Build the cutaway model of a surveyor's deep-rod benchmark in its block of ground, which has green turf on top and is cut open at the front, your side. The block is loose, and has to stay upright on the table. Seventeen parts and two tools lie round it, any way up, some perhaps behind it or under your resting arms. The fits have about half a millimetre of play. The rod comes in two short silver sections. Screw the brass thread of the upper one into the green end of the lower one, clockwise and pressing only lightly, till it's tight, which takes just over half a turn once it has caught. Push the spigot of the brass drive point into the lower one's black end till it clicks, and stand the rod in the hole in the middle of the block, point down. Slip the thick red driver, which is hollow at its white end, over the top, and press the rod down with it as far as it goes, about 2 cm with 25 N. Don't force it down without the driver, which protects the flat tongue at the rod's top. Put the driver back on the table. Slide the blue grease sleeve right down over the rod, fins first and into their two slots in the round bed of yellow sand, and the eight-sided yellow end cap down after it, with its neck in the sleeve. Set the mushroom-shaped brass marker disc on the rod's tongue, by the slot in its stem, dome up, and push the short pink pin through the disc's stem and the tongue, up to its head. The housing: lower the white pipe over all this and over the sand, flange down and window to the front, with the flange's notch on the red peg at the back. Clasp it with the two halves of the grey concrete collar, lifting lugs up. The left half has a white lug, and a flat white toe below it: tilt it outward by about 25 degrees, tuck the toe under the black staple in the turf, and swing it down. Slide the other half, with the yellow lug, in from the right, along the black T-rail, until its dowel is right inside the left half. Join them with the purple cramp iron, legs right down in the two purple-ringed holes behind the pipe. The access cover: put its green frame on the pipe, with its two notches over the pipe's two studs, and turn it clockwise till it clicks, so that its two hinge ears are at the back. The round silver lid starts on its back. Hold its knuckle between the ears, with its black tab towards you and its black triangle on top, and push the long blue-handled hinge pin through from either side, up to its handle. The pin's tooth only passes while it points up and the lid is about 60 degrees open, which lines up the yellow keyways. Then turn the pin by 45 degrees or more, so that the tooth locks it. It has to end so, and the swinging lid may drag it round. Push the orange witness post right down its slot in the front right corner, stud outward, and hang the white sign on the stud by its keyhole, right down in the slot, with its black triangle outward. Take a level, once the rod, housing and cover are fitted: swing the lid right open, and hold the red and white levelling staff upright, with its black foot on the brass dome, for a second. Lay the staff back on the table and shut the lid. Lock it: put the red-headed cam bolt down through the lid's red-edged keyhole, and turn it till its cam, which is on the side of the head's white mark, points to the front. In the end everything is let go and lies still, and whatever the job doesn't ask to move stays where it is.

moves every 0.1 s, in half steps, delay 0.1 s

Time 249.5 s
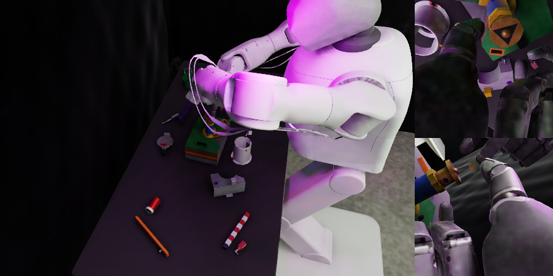C546 R506709496509483402544412519052e593669566 L500700475473596502506500600053e526614385

L501484496
L503484497
L503476497e509476499
L503470497e511472498
